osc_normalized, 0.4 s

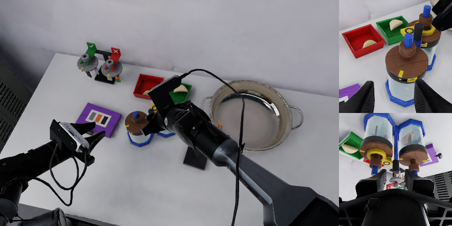R 343 94 169, 44 48 -76, -73 68 0, 36. L 251 239 191, 77 -47 -43, -52 -85 0, 33. Camera 22 -10 796, 47 10 -88, 20 -98 0

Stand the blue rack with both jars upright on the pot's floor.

[-0.003, -0.009, -0.004, 0.000, 0.000, 0.000, 0.28, -0.019, 0.036, 0.019, 0.020, -0.058, 0.073, 0.32]
